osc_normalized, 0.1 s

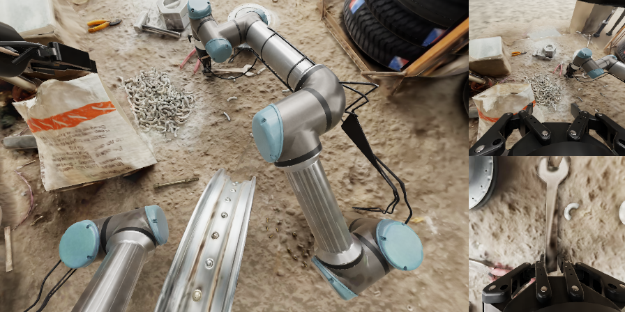R 718 134 12, 8 7 -99, -99 -6 -9, 34. L 372 336 426, 50 -1 -87, 1 -100 1, 88. Camera 91 -7 734, 27 3 -96, 0 -100 -3

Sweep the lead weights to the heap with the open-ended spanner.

[-0.031, 0.007, 0.000, 0.006, 0.000, -0.063, 0.99, 0.000, 0.000, 0.000, 0.000, 0.000, 0.000, -1.00]
